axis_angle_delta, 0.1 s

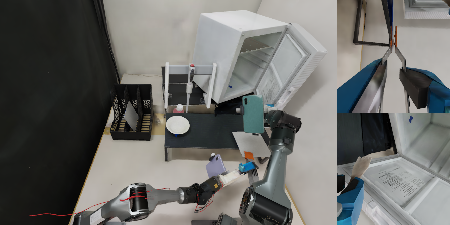R 420 -510 350, 76 -32 -57, 63 9 77, 13. L 222 -425 174, 49 -87 -4, 2 -3 100, 37. Camera -98 -31 885, 69 -2 -72, -1 -100 2

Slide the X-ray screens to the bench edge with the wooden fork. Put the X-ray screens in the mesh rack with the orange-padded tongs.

right position: 0.0 0.0 0.0; rotation: -0.68 -0.68 -0.28 0.1; gripper: 0.0
left position: -0.3 0.0 2.2; rotation: -0.88 -0.48 -0.02 1.6; gripper: 0.0
